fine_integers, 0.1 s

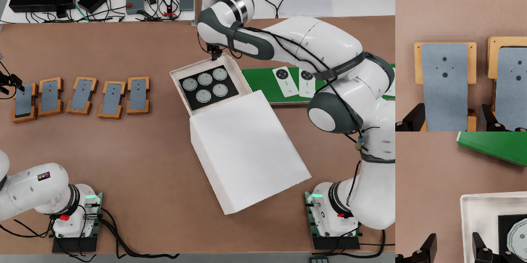R 573 -46 235, 1 0 -100, -94 -35 -1, 47. L 488 864 104, 1 -3 -100, 18 -98 4, 69. Camera -76 3 1047, 35 2 -94, -1 -100 -2
57335,-4595,23498,-25744,17901,-198,4693,48790,86363,10440,30943,2802,100,6924

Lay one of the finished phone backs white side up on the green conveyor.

57207,-4578,26198,-26035,17583,-36,8754,48490,87124,8085,31119,2911,6,7899
